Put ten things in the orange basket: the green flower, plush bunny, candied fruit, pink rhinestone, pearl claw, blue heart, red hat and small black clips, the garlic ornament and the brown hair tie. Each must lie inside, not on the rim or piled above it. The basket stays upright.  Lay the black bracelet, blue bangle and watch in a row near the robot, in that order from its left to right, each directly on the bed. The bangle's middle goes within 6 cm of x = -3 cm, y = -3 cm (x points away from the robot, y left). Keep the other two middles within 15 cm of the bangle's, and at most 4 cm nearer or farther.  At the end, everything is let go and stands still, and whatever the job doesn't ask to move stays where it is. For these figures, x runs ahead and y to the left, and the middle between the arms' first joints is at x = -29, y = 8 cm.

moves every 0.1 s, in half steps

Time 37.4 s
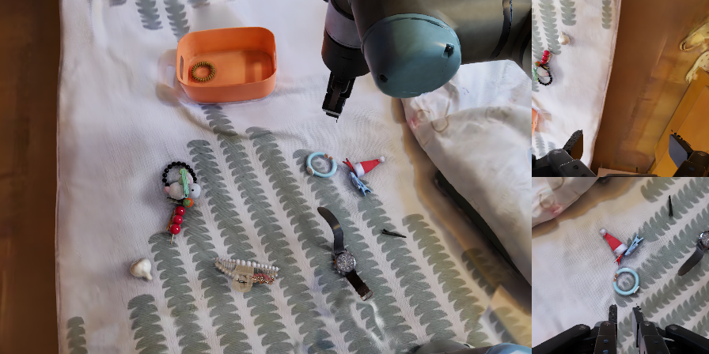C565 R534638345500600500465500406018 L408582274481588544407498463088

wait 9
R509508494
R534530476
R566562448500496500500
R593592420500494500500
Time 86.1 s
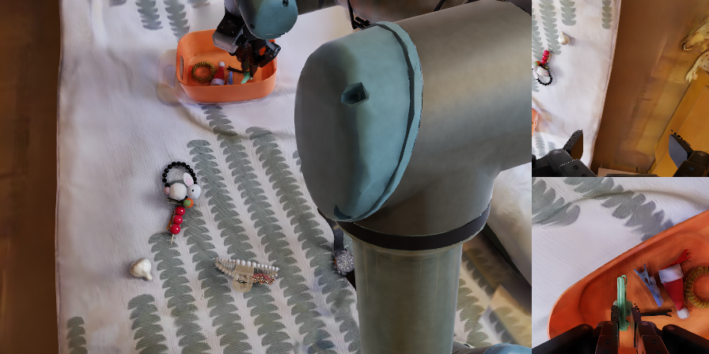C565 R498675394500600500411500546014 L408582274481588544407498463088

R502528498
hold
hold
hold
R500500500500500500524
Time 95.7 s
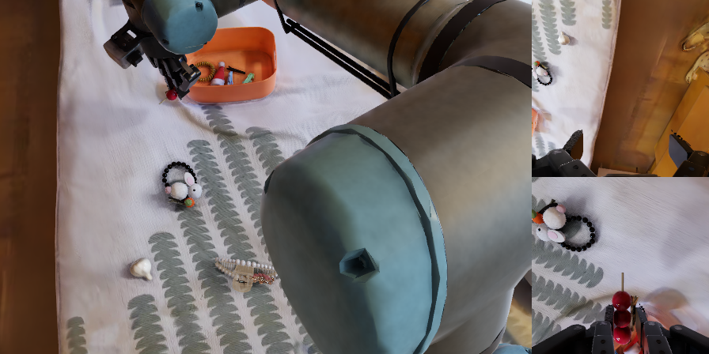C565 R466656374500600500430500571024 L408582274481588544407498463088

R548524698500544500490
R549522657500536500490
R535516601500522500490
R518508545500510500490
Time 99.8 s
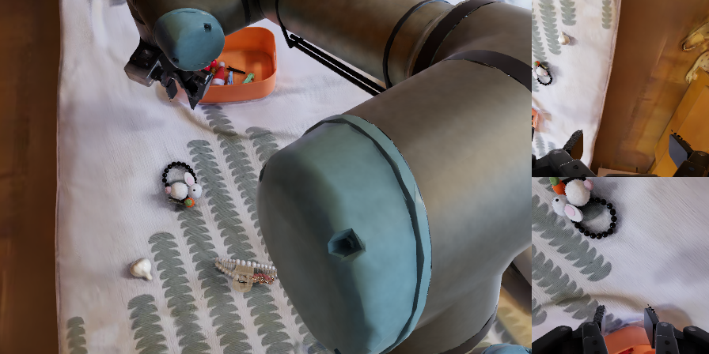C565 R466664364500600500408500539043 L408582274481588544407498463088

R487548310500436500500
R498544326502442500500
R508536359502454500500
R508524408500472500500
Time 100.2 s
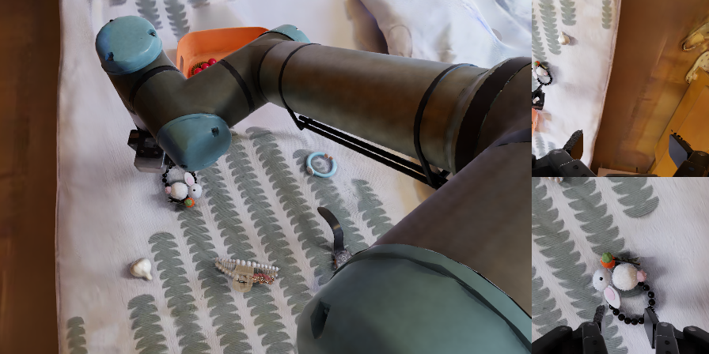C565 R466671334500600500400500507043 L408582274481588544407498463088

R504510460500488500500
R500504490
hold
hold
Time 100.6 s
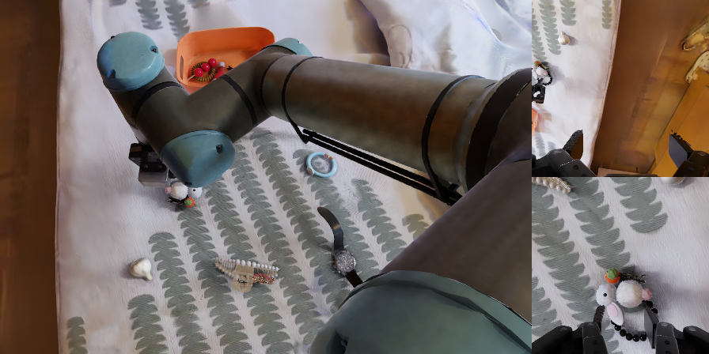C565 R466672331500600500400500503043 L408582274481588544407498463088

hold
hold
R501504494500496498539
R499510488500492498539
R500516484498488498538
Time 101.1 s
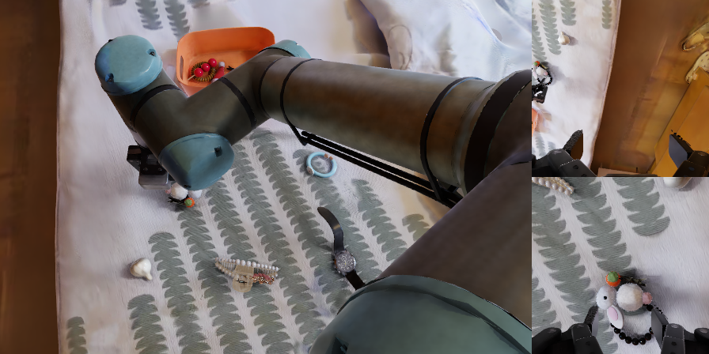C565 R466673330500600500400500500063 L408582274481588544407498463088

R500518484498490500524
R501518487500492500512
R500518492
R501518496
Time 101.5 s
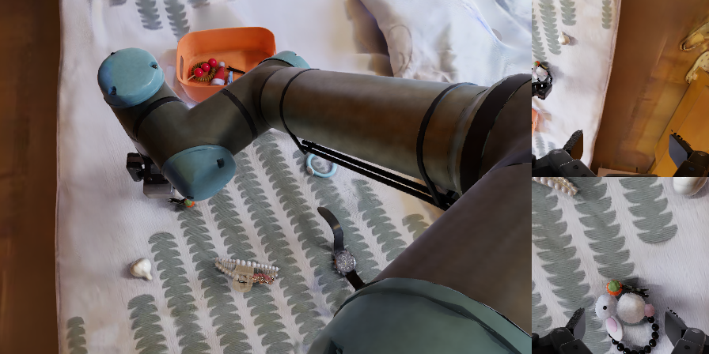C565 R466676328500600500400500496081 L408582274481588544407498463088

R501518496498498498500
R501516494
R499514496498496500500
R500510498
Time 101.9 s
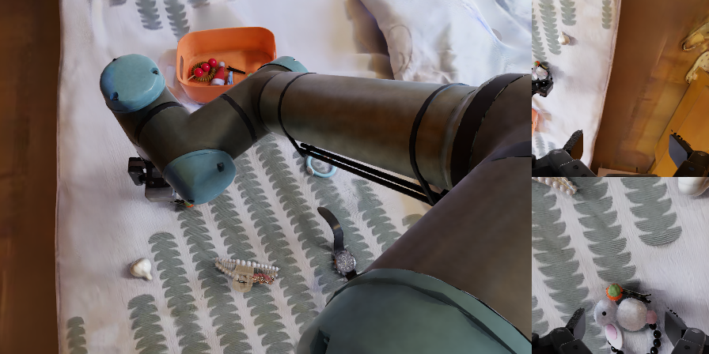C565 R466678327500600500400500494081 L408582274481588544407498463088

R500510498
R502510500
R500512500
R500512500
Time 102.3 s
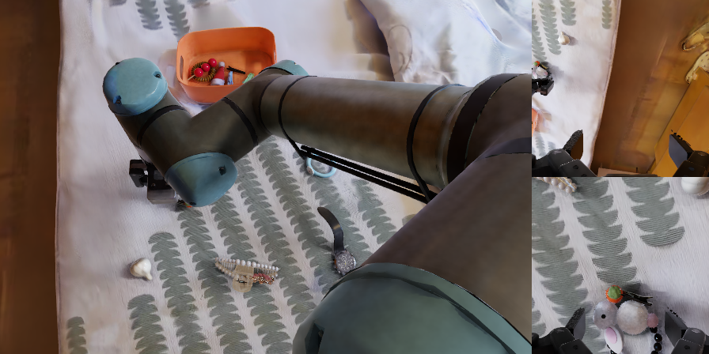C565 R466679327500600500400500494081 L408582274481588544407498463088

R500510500
R502508500
R502508500
R500510500
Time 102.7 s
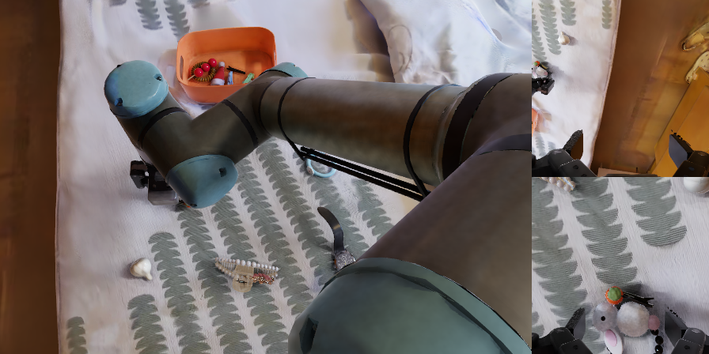C565 R466681327500600500400500494081 L408582274481588544407498463088

R500510500
R500508500
R502508498
R502508500
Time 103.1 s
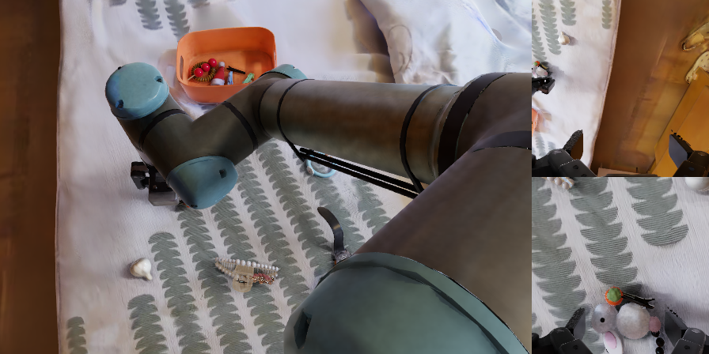C565 R466682327500600500400500494081 L408582274481588544407498463088

R502508500
R500508500
R500508500
R500508500
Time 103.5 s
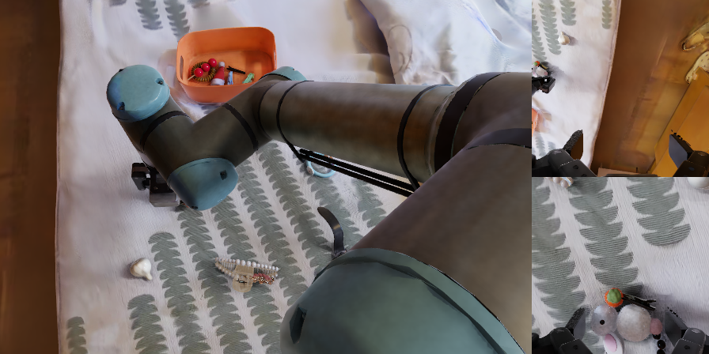C565 R466683327500600500400500494081 L408582274481588544407498463088

R500506500
R500504500
hold
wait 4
R500500500500500500460
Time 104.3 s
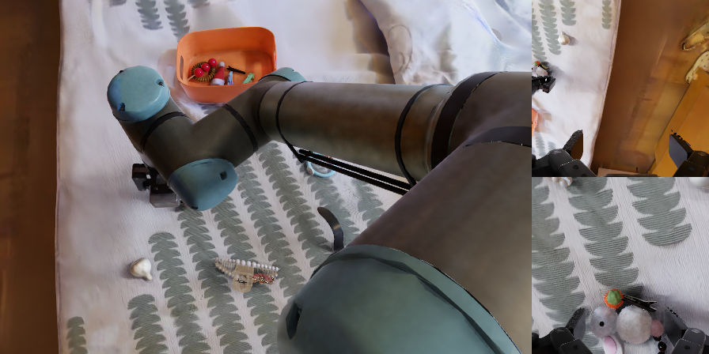C565 R466683327500600499400500494081 L408582274481588544407498463088

R500500500500500500460
R500500500500500500460
R500500500500500500460
R500500500500500500460
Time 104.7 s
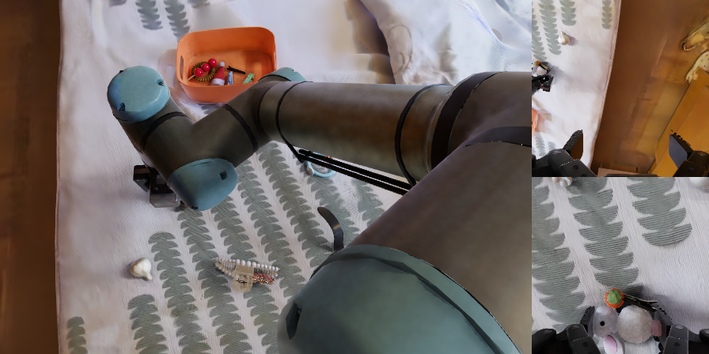C565 R466683327500600499400500494063 L408582274481588544407498463088

R500500500500500500460
R500500500500500500460
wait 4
R500480500
R500460500
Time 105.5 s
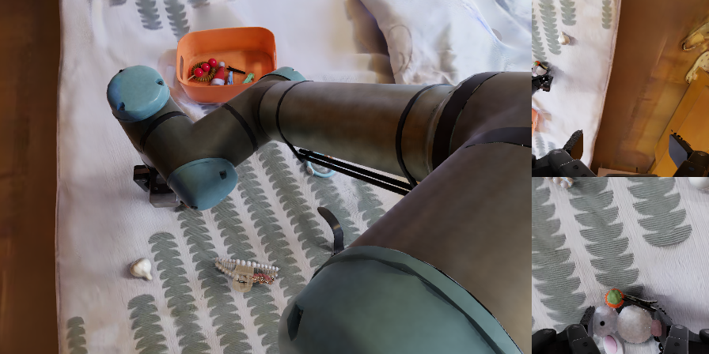C565 R467682327500600499400500494063 L408582274481588544407498463088

R502428518
R505414534
R511412569502502500490
R516422591
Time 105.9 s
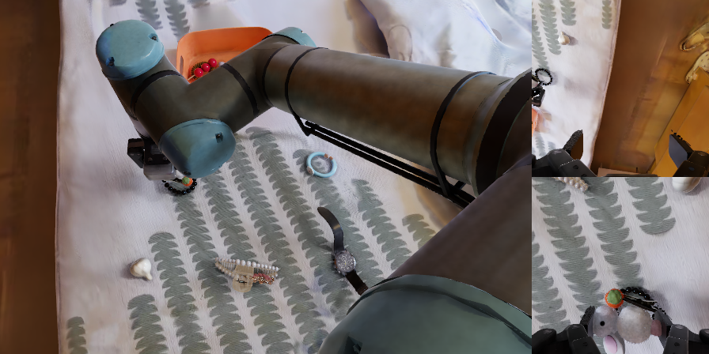C565 R468668335501600499400501495063 L408582274481588544407498463088

R516438593
R515452577
R507474541
R502490520
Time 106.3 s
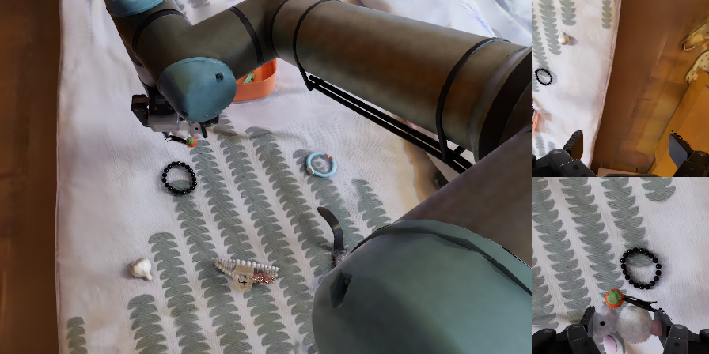C565 R470660347501600500400501495063 L408582274481588544407498463088

hold
hold
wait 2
R499496525500502500490
R505492589
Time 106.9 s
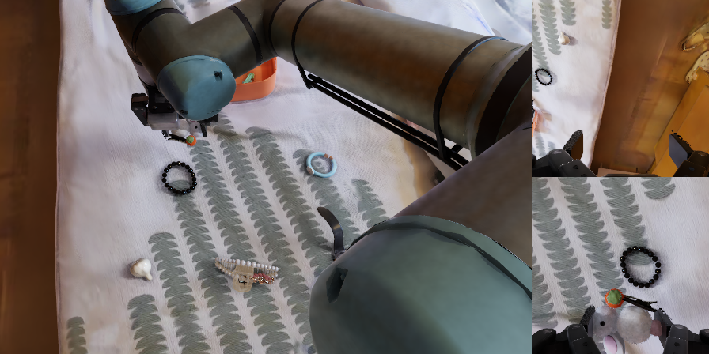C565 R470660350501600500400501495063 L408582274481588544407498463088

R516488666
R533490714500502502490
R545496703
R540500643
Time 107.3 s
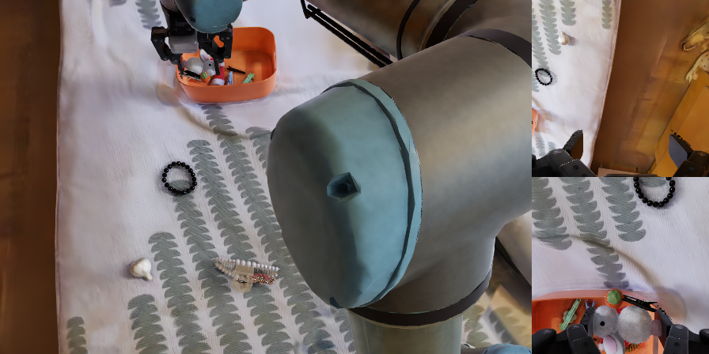C565 R475658384500600500400500497063 L408582274481588544407498463088

R523502567
R506502517
hold
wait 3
R502530502
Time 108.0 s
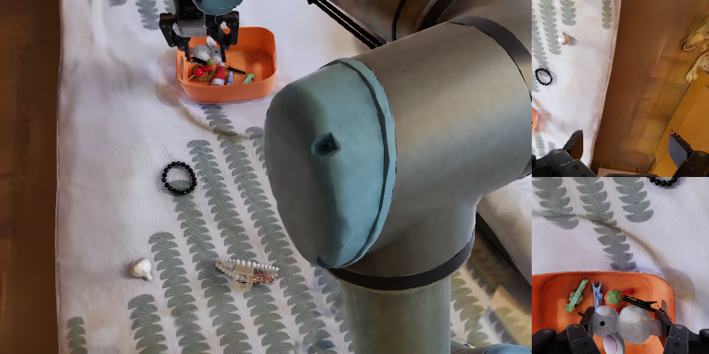C565 R477659390500600500400500497063 L408582274481588544407498463088

R507588503
R509612502
R508576498
R504524499
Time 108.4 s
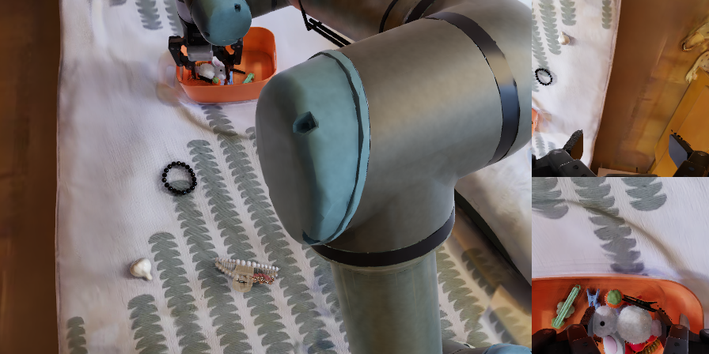C565 R478673390500600500400500497063 L408582274481588544407498463088

hold
hold
hold
R500500500500500500515
R500500500500500500515
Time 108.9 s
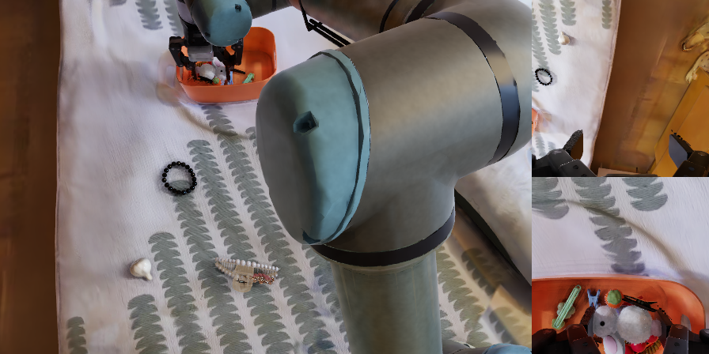C565 R478673390500600500400500497065 L408582274481588544407498463088

R500498498500500500515
R500498498500500500510
R500484500
R500470500
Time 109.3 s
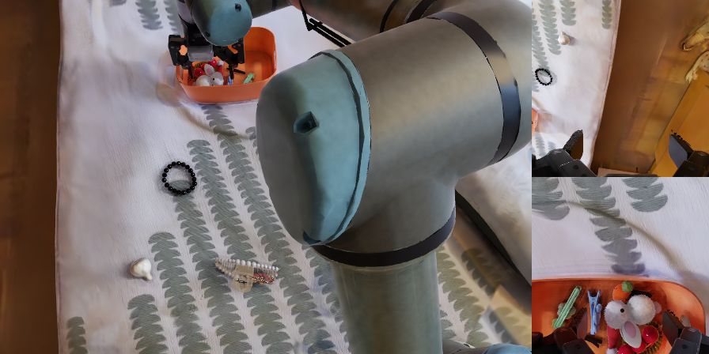C565 R478672390500600500400500497077 L408582274481588544407498463088

R500450500
R500442500
R500458500
R498480502
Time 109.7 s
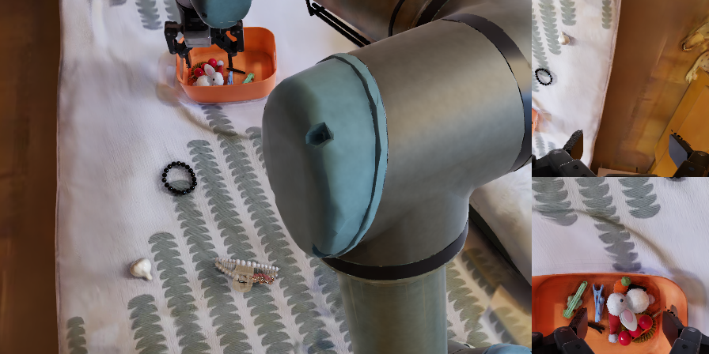C565 R478664390500600500400500497077 L408582274481588544407498463088

hold
hold
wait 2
R498498490
R497494466
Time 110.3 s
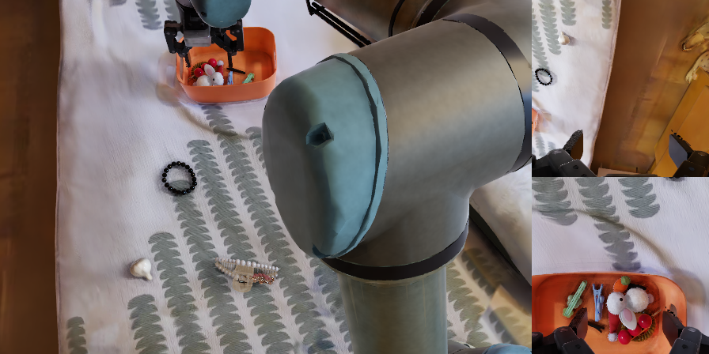C565 R478664389500600500400500497077 L408582274481588544407498463088

R495490429500504500500
R493484393500508500500
R496484360500510500500
R502484334500510500500
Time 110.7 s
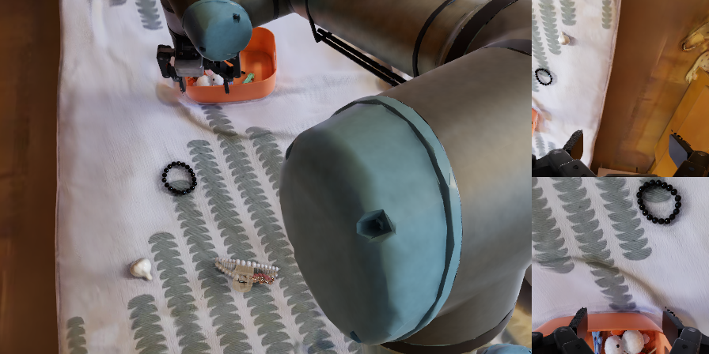C565 R477662369500600500400500501077 L408582274481588544407498463088

R512490313500510500500
R523498300500510500500
R534508292500510500500
R546516293500512500500
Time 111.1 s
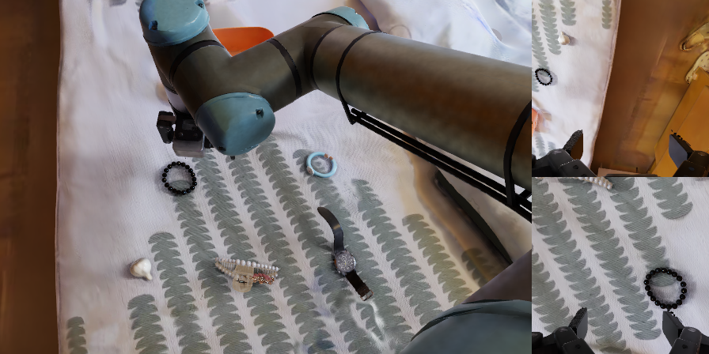C565 R482662333500600500400500508077 L408582274481588544407498463088

R554522300500512500500
R560528317500510500500
R558532338500508500500
R553532368500508500500
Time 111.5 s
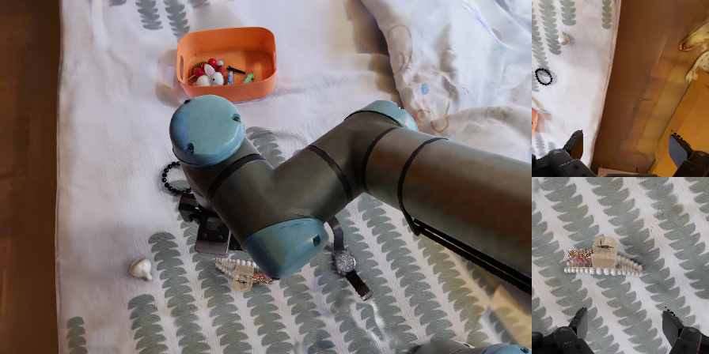C565 R492667300500600499401500514077 L408582274481588544407498463088

R543526398500506500500
R527518439
R512508473
R503502493
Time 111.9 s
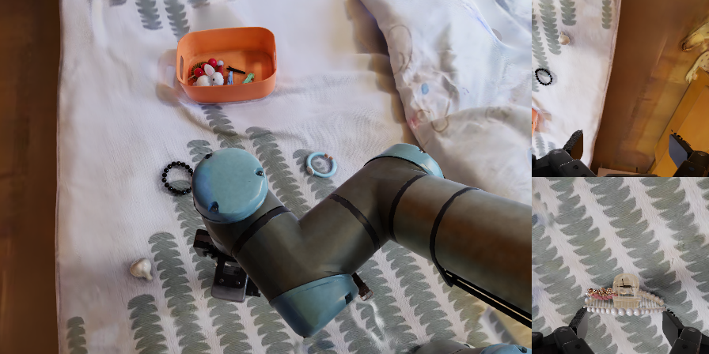C565 R497670290500600500401500516077 L408582274481588544407498463088

hold
hold
hold
R498506492506502499474
R497510488510502498474
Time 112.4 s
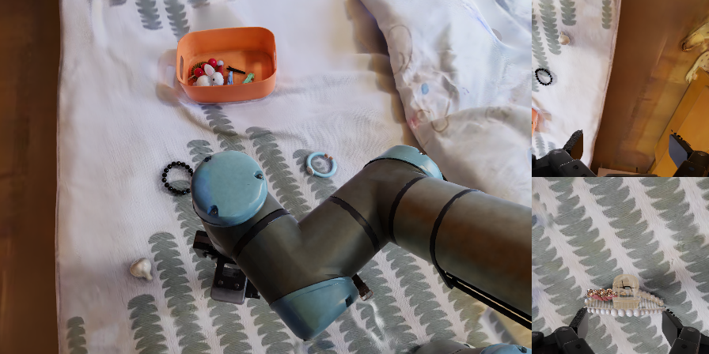C565 R497670289500600501401500517068 L408582274481588544407498463088

R497512484512502497475
R499510486510502498492
R500508490506502499500
R499508494
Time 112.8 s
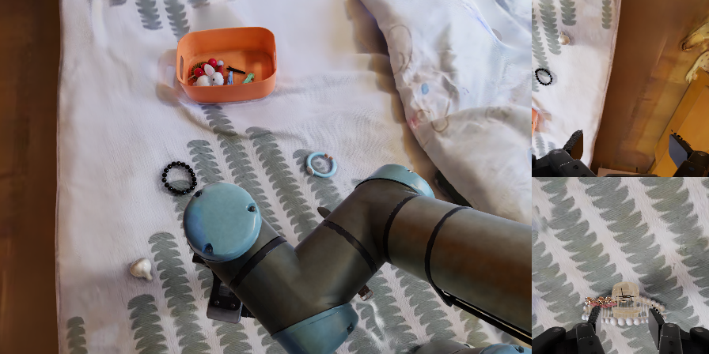C565 R496671287501600507402500518052 L408582274481588544407498463088

R499510496502500500500
R499512496504500499500
R501512496
R500512498504502499500
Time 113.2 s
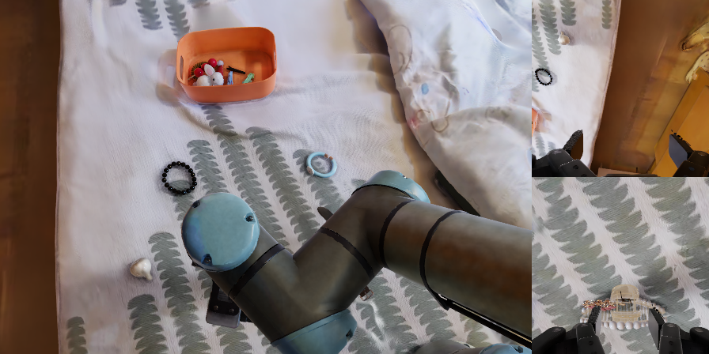C565 R496673287502600509402500518052 L408582274481588544407498463088

R501510496
R500508498
R502506498
R500508500
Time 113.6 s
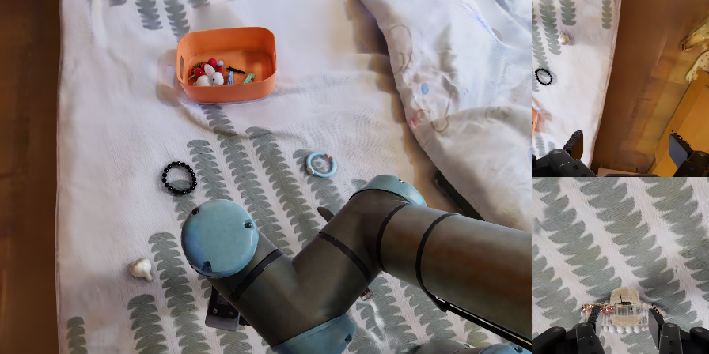C565 R496674286502600510402500519052 L408582274481588544407498463088

R502508500
R500508502
R502506500
R500506502
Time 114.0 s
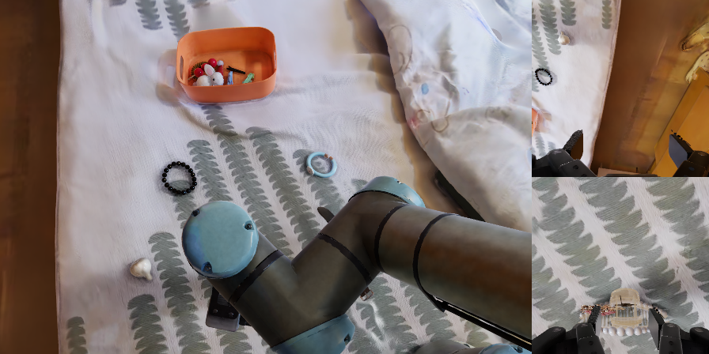C565 R496675286502600510402500519052 L408582274481588544407498463088

R502506500
R502508502
R502508500
R500508502
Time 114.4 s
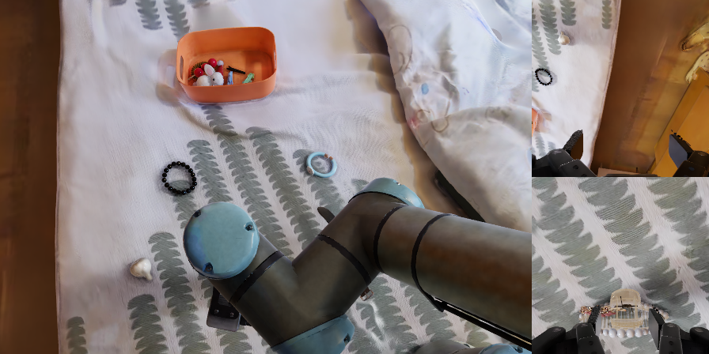C565 R496677286502600510402500519052 L408582274481588544407498463088

R500506500
R502506500
R502506500
R502504500
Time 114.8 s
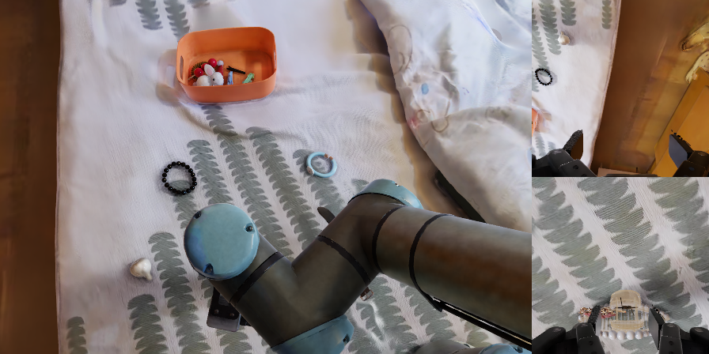C565 R496677286502600510402500519052 L408582274481588544407498463088

hold
hold
hold
R502500500500500500460
R500500500500500500460
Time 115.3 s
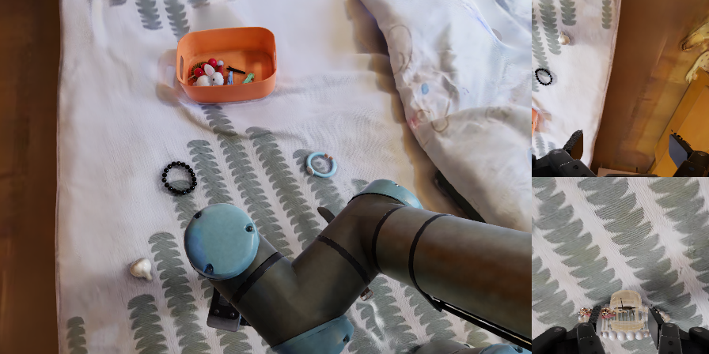C565 R496677286502600510402500519042 L408582274481588544407498463088

R500500500500500500460
R500500500500500500466
R500502500500500500470
R500500500500500500470
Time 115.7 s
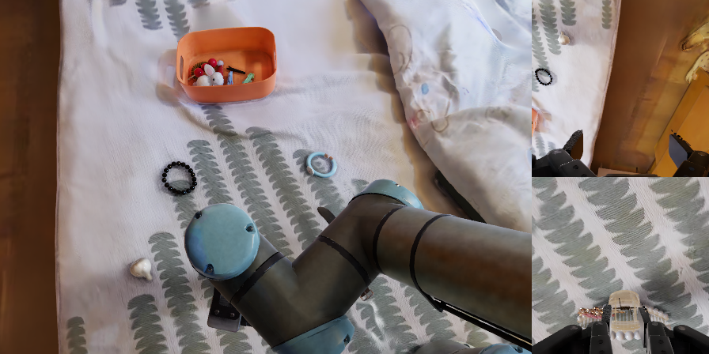C565 R496677286502600510402500519030 L408582274481588544407498463088

R500500500500500500470
hold
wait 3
R500498500498500500490
R500494498494500501490
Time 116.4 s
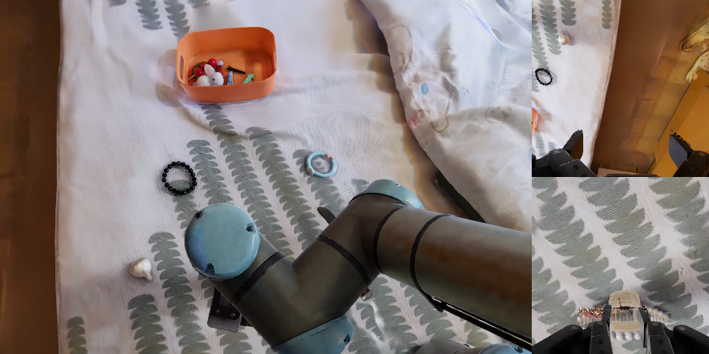C565 R496677286502600509402500519029 L408582274481588544407498463088

R497492497492500502490
R495490497492500502490
R497490495494500501490
R497488495494500501490
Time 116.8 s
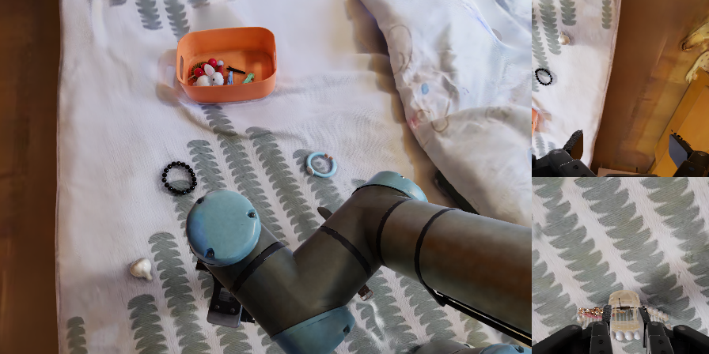C565 R496676285501600504402501519029 L408582274481588544407498463088

R497488495495500503490
R497488497493500504490
R498492498
R498496500
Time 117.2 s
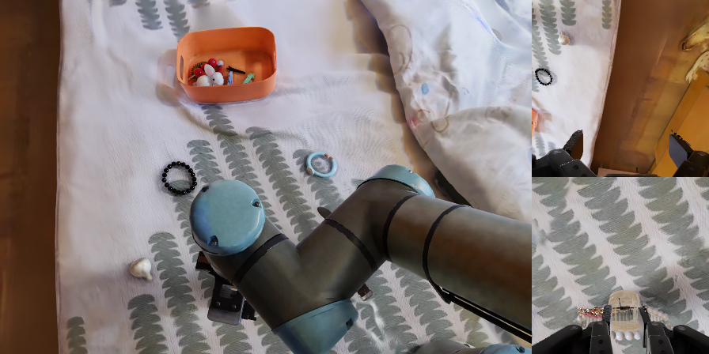C565 R496674284500600500402500519029 L408582274481588544407498463088

hold
hold
R498490509
R500482516
R500468527
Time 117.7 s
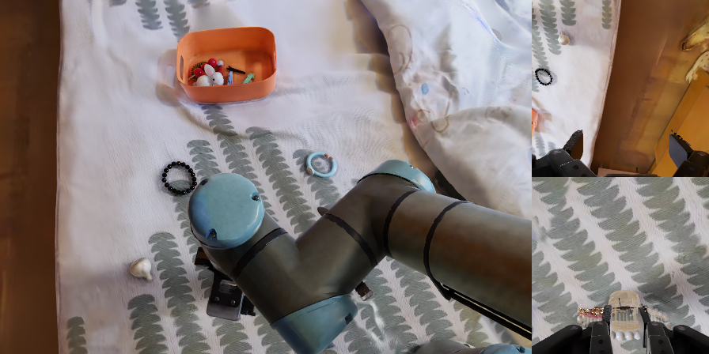C565 R496672286500600500402500519029 L408582274481588544407498463088

R500460535500498500490
R498446546
R498438554
R497426562500498500490
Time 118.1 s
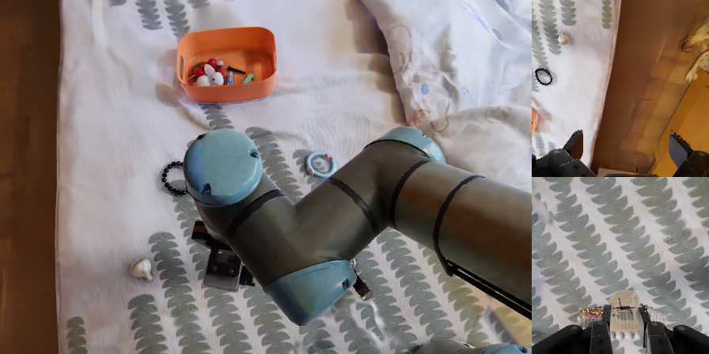C565 R495663294500600500402500518029 L408582274481588544407498463088

R499422568
R498432558
R500448545
R500474520
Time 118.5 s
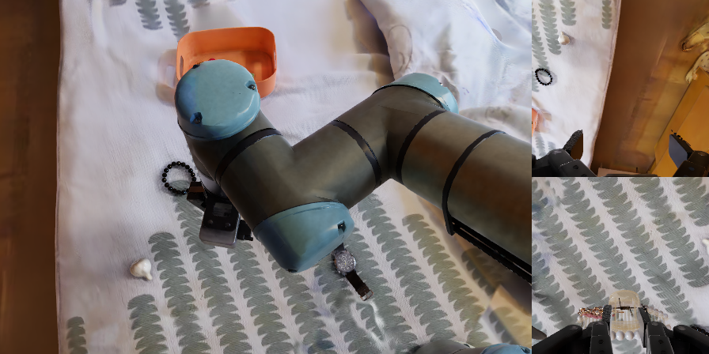C565 R495651304500600500401500517029 L408582274481588544407498463088

R500488510
hold
hold
R496498509
R488492538500498500490
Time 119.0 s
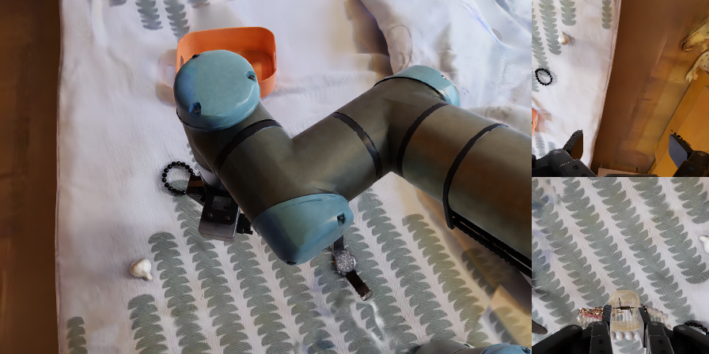C565 R495650305500600500401500517029 L408582274481588544407498463088

R478484579
R470480623
R466480659
R468486687
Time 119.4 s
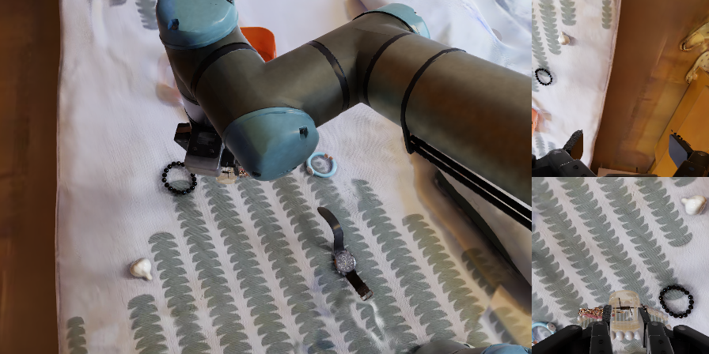C565 R489647328500600500401500516029 L408582274481588544407498463088

R474496706
R484508716500498500490
R495520720
R508532713
